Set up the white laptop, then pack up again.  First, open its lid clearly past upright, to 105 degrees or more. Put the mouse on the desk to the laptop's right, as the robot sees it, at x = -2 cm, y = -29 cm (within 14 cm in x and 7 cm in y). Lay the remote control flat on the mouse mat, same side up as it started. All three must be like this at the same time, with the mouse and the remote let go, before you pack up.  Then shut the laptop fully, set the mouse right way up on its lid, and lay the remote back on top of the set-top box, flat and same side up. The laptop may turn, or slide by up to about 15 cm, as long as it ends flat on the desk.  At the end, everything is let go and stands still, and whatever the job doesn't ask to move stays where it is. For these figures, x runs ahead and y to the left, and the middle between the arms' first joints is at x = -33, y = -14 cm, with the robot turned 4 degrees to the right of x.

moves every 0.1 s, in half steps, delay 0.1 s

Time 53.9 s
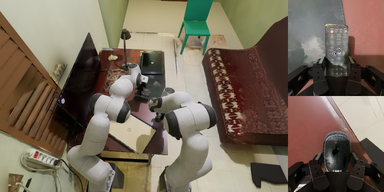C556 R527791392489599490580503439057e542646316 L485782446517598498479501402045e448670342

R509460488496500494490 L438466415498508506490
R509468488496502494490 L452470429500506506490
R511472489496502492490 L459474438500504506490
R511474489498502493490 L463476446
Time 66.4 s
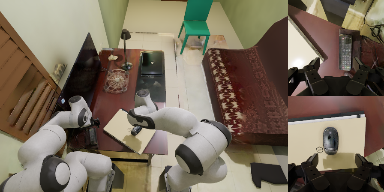C556 R484762362492599489579500439077e548637287 L398764349505599485406500467070e406643255

hold
hold
hold
hold
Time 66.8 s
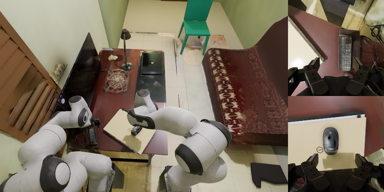C556 R484762362492599489579500439077e548637287 L398764349505599485406500467070e406643255

hold
hold
hold
hold
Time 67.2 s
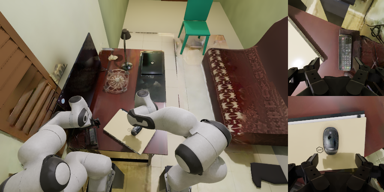C556 R484762362492599489579500439077e548637287 L398764349505599485406500467070e406643255

hold
hold
hold
hold
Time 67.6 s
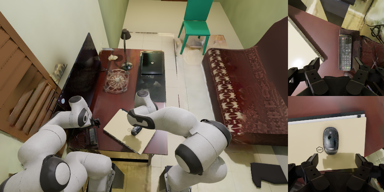C556 R484762362492599489579500439077e548637287 L398764349505599485406500467070e406643255

done
